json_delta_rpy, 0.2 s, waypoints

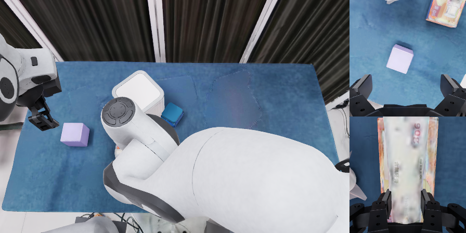R 284 140 111, -1 0 -100, -98 -18 1, 35. L 328 354 302, 0 0 -100, -90 -44 0, 85. Camera 123 14 864, 36 3 -93, 10 -100 0

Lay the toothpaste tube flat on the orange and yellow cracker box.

{"right": {"position": {"x": 5.5, "y": -46.0, "z": 1.5}, "rotation": {"roll": 0.1, "pitch": -0.2, "yaw": -0.4}, "grip": 0.00}, "left": {"position": {"x": 0.0, "y": 0.1, "z": 0.1}, "rotation": {"roll": 0.1, "pitch": 0.1, "yaw": 0.0}}}
